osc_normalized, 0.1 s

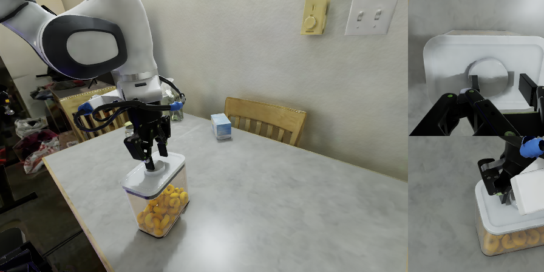R 506 -54 183, 2 0 -100, 94 33 2, 54. Camera 295 -442 464, 62 63 -47, 68 -73 -7

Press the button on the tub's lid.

[0.001, -0.001, -0.019, 0.000, 0.005, -0.001, -0.46]
